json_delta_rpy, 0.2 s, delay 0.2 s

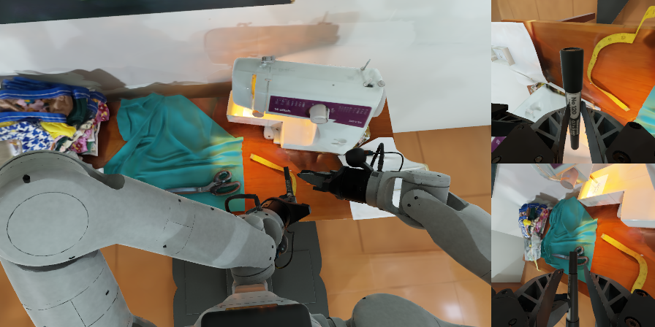R 314 -151 216, 36 74 -57, 18 -66 -73, 31. L 264 -118 183, 42 -45 -79, 4 87 -48, 16. Camera 176 0 929, 24 -2 -97, -9 -100 0

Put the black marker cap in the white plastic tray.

{"right": {"position": {"x": 10.9, "y": 24.7, "z": -17.7}, "rotation": {"roll": -0.1, "pitch": -0.7, "yaw": -0.2}, "grip": 0.39}, "left": {"grip": 0.00}}
